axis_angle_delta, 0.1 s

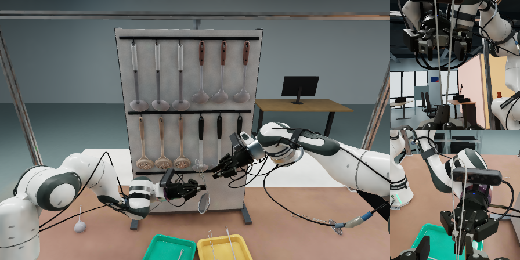R 400 -77 525, -3 82 -57, 100 3 -1, 42. L 412 -29 440, -20 -93 31, -98 19 -6, 3. Camera -394 -2 1057, 92 1 -38, 2 -100 0

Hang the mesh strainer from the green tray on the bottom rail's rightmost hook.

right position: 1.1 3.3 -1.3; rotation: 0.93 -0.03 -0.37 2.2; gripper: 4.3
left gripper: 0.0
